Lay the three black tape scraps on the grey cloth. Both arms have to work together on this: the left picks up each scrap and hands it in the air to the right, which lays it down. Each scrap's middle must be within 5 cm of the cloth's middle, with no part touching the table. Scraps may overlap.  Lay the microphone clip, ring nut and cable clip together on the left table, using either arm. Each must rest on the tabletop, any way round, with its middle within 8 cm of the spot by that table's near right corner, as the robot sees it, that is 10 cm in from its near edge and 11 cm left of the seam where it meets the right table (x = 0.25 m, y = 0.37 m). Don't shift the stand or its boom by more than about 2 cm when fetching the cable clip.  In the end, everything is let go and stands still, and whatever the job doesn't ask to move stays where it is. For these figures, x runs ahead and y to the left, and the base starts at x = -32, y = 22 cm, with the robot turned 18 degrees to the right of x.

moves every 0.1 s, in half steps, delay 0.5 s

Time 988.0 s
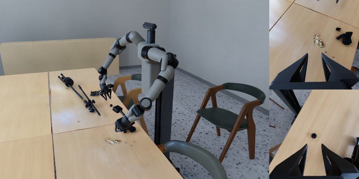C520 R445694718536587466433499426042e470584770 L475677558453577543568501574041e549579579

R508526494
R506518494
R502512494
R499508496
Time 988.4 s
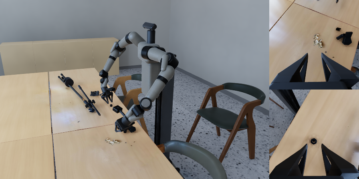C520 R449702715536587467434499425042e469589768 L475677558453577543568501574041e549579579

R499506497
R499506497
R497504497500502500495
R498504499500502500495
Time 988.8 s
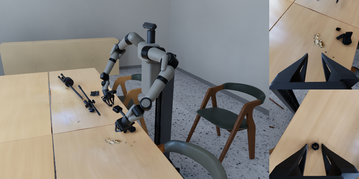C520 R451706714537587467434500425042e468593767 L475677558453577543568501574041e549579579

R499504497500502500492
R499504497500502500492
R499502497500502500492
R499502497500502500492
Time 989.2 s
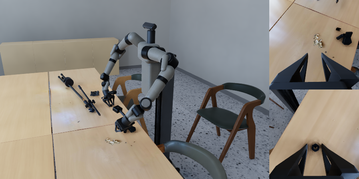C520 R451707713537587467434500425042e468593767 L475677558453577543568501574041e549579579

R501502498500502500492
R501500498500502500492
R501502498500502500492
R500502500500502500492
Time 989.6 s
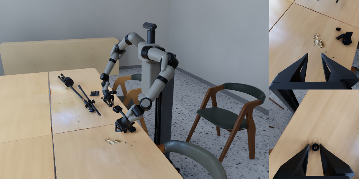C520 R451707714537587467434500425031e468594767 L475677558453577543568501574041e548579579

R503502499500502500493
R501502498500502500495
R501502498500502500495
R497488501500502500506
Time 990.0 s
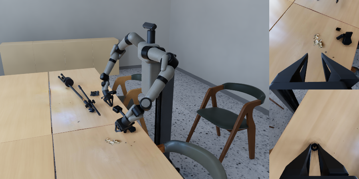C520 R451707714537587467434500425018e468594767 L475677558453577543568501574041e548579579

R494474504
R489452507
R484440518
R486446516
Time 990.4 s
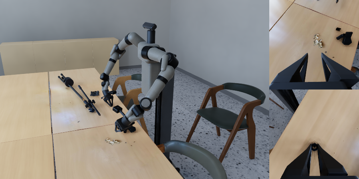C520 R451707714537587467434500425017e468593767 L475677558453577543568501574041e548579579

R492456512
R499474504
R502490501
R504496499
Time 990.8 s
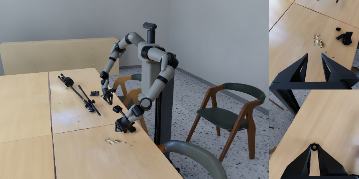C520 R450701714537587466434499425017e469590768 L475677558453577543568501574041e548579579

R504496499
R504496499
R504498501
R504498501
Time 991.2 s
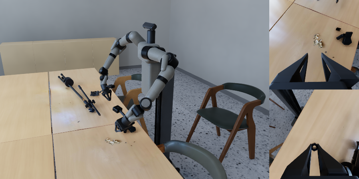C520 R447695715536587467433499426017e470584770 L475677558453577543568501574041e548579579

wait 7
R504492487
R511486474500502500500
R514482456499504502500
R517480449499506502500
R520482439499508502500
R518488434499506502500
R520496433499504502500
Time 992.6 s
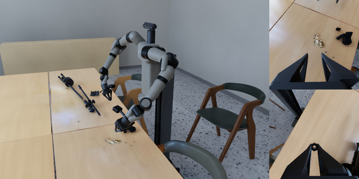C520 R449694714537587466433500426017e470583770 L475677558453577543568501574041e548579579

R522500427
R525502424497504501500
R524502426
R526502427497504501500
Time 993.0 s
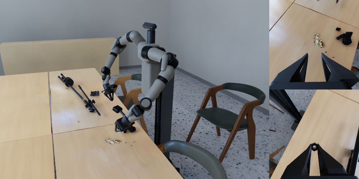C520 R454690704536587466430500428017e470582770 L475677558453577543568501574041e548579579

R528504427
R529504425498504499500
R529502425
R531502426497502501500
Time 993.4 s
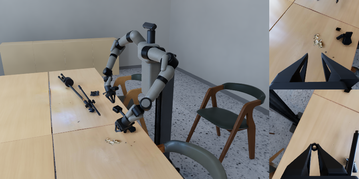C520 R458690691534587465428500430017e467585767 L475677558453577543568501574041e548579579

R529504425497504501500
R531502424
R531502426496504501500
R529500425e494548462
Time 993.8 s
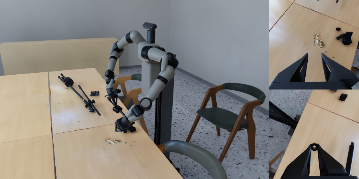C520 R463691678533587464427500432017e464591762 L475677558453577543568501574041e548579579

R529502425498504499500
R528500423
R528500423497502501500
R522502427
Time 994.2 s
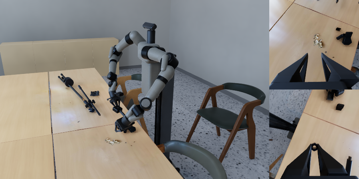C520 R468692667533587464425500433017e461597756 L475677558453577543568501574041e548579579

R522502427497506503500
R523504425497506503500
R524506426
R520518433
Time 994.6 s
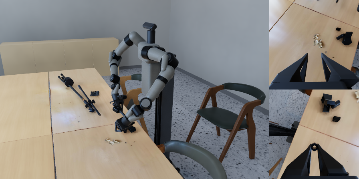C520 R475693651532587463424501435017e460607746 L475677558453577543568501574041e548579579

R514528437497504503500
R512540451
R513542456
R507534466
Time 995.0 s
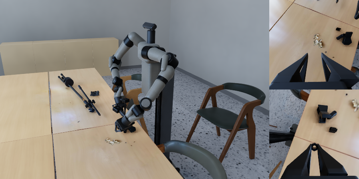C520 R481694638532587462422501437017e460614736 L475677558453577543568501574041e548579579

R502522473
R497512482
R493508489
R492500491497500501516
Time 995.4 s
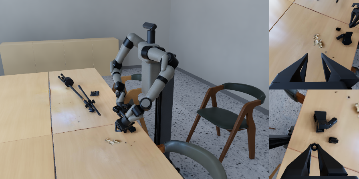C520 R484702629531587462422501438017e463621727 L475677558453577543568501574041e548579579

R492498491499502502516
R492498491499502504510
R496498492
R496498494
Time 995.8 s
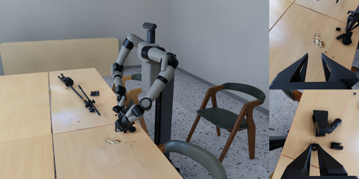C520 R486707626531587462422501438017e465625723 L475677558453577543568501574041e548579579

R494498494
R492486497
R492474497
R487460506
